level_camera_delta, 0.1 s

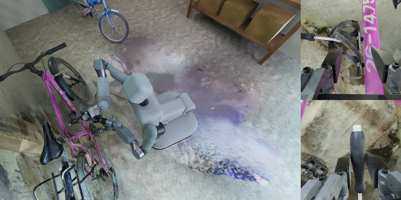R -653 1101 364, -85 0 -53, -36 -73 58, 22. L -603 1219 459, -93 -34 16, -9 61 79, 42. Camera 1700, 0 89 46, 100 0 0

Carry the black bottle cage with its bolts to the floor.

R500496502499501503478 L488492505500500500499
